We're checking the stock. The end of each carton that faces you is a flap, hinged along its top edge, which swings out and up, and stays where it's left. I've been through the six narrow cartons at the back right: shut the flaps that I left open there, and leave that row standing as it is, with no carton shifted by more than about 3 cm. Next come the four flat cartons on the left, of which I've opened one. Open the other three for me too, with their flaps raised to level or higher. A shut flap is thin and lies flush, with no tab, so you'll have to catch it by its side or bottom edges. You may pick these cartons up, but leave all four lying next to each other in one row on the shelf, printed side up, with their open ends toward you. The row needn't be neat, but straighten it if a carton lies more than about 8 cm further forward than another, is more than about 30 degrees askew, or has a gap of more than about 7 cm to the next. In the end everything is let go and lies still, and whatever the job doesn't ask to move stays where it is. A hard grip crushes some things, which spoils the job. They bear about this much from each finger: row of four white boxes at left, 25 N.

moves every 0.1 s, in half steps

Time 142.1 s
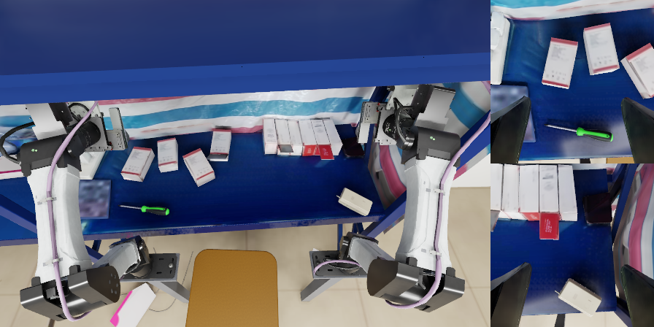C556 R584637371500555584600497502087 L405639367497556583600500504087

R496530532502506500486 L487544538505512505500
R489558564501514498486 L471588575509524510500
R473586581500512498477 L463632592504528509500
R470584586502512500486 L455630594505526511500
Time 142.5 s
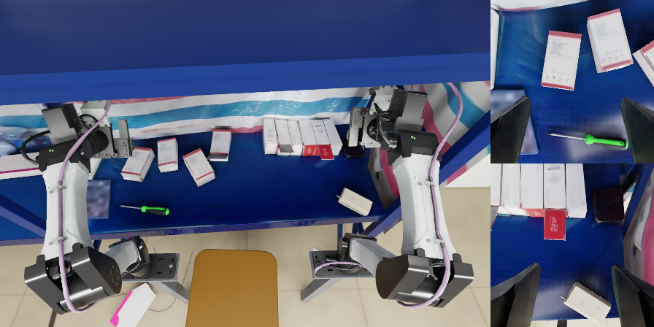C556 R579650377499560580600497504065 L401659374502562579600501497087

R470582586502510501477 L458626589504524509500
R467578582503510503485 L458620580504524509500
R461574582503508503477 L465602568504520507500
R458580578499506502485 L472590554501516504500
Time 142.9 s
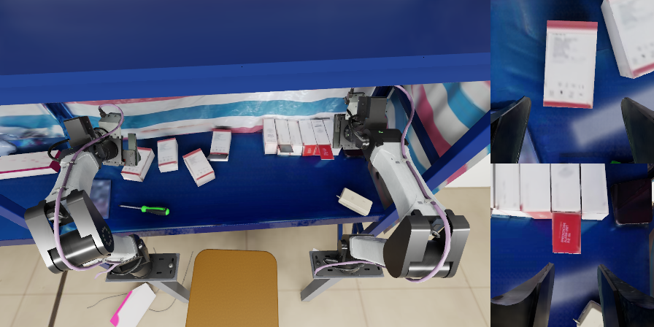C556 R571668387498567574600498504037 L395684382507569572599500489087

R464574564497504503482 L483562539502512501500
R471564550497504503491 L487544530502510500500
R480542536500504502490 L492526518502508500500
R482528529502504501495 L497518511501506498500
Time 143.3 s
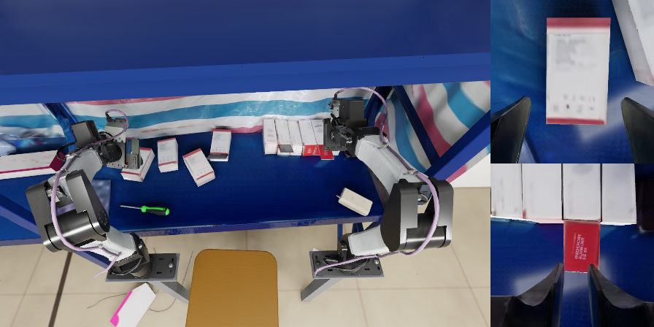C556 R567680393497572569600499505022 L393692385509572569599501486087

R489518521502504501495 L500508508503506497500
R494512516502504500500 L500504506503504497500
R497508511 L501502504503504495500
R498504509 L501502504503504495500
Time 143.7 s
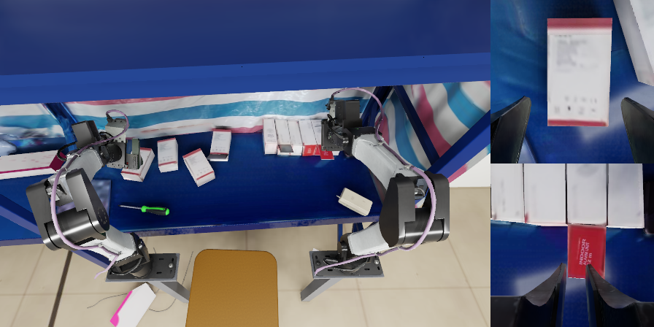C556 R565682394497573569600499505019 L393693385509572569599501486087

R498502509 L503502503503504495500
R500502508 L503502503503504495500
R500502506 L503502505503504495500
R500502506 L503502505503504495500
R500502506 L503502505503504495500
R500502508 L503502505503504495500
R500502508 L503502505503504495500
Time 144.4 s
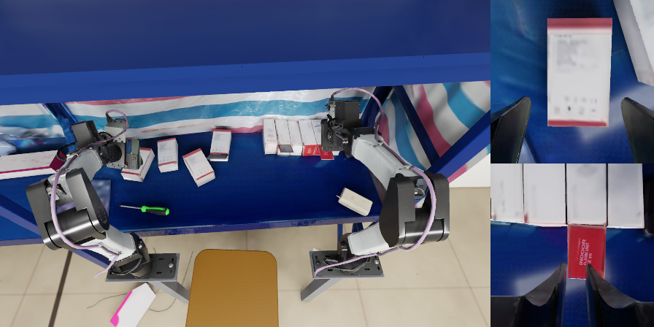C556 R566682394498572569600499504019 L393693385510572569599500486087

R500502506 L503500503
R500502506
R499502504
R499502504
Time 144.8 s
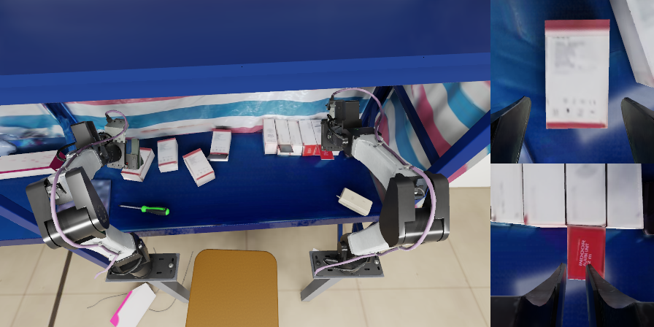C556 R566682394498572569600499504019 L393693385511571569599499485087

R497502505
R497502505
R501520520509496502500 L495506538513496503500
R506540533517494504500 L492512576526490506500
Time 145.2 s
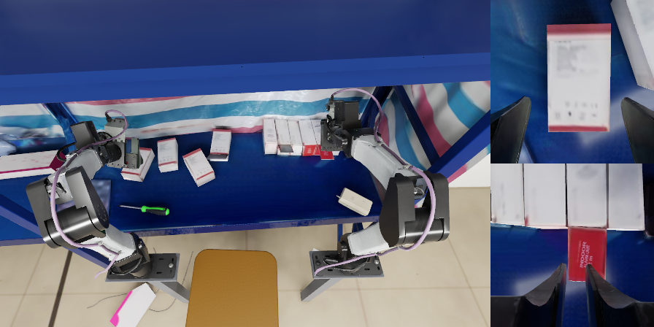C556 R565683394498571570600499504019 L393694388511569571599500485087

R510562533516494504500 L496530583526490504500
R512568532515494502500 L500536576523490502500
R510564539513496503500 L505532561519492501500
R505564544511496501500 L506536548517494502500
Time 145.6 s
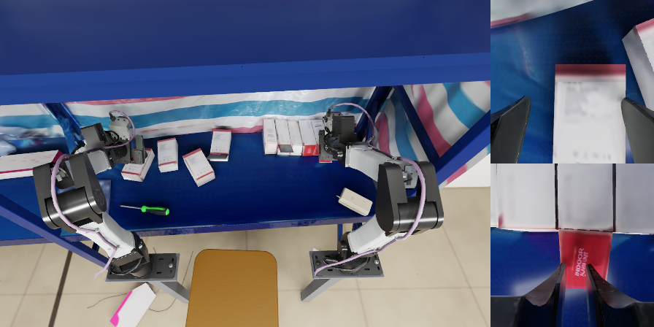C556 R567698396497571570600500504019 L392698398509560580599502487087

R503548561509496502500 L512556524506496499500
R501530572509496502500 L518574506497498495500
R502510576509496502500 L521586485484498496500
R501488580511496501500 L523596469474498494500
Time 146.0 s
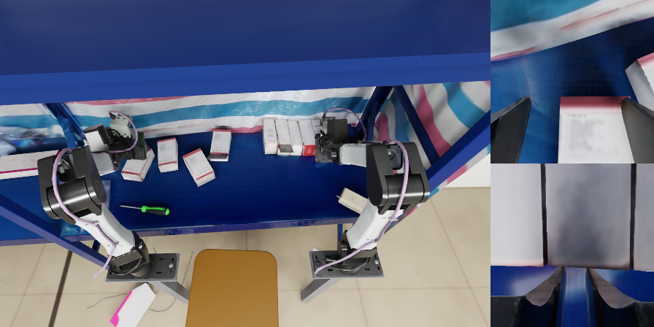C556 R567708402497573568600500505019 L392698405511548587599503486087

R502476565513496503500 L521594460468496496500
R501476545511496503500 L519594454464496495500
R502488518506500500500 L518596446462496495500
R502498501502502500500 L515598443460498496500
